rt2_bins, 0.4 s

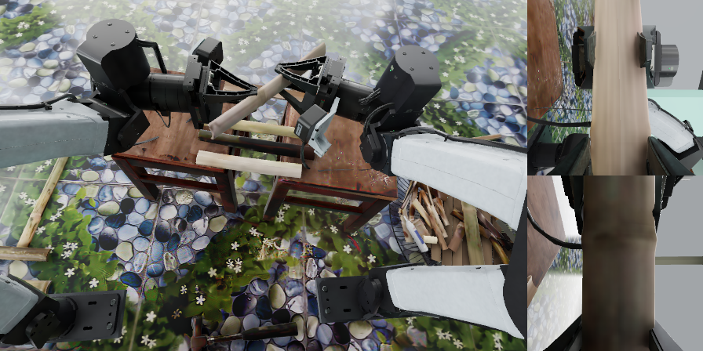R 346 -115 377, 39 92 -1, 2 0 100, 35. L 305 -57 378, -9 -100 -1, 2 -1 100, 35. Camera 29 -47 714, 39 -8 -92, -6 -100 6

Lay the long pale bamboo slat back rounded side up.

0 128 128 128 128 128 128 194 126 126 129 128 127 126 116
